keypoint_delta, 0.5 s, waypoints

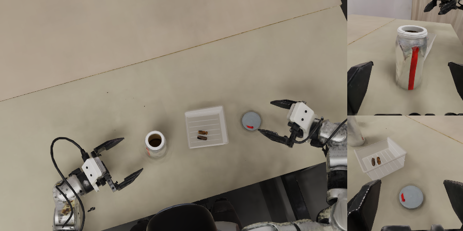R 228 1123 278, -82 43 37, 42 1 91, 71. L -104 1140 188, 84 7 53, 53 -2 -85, 81. Camera 1228, 0 97 24, 100 0 0

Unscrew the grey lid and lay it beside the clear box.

done
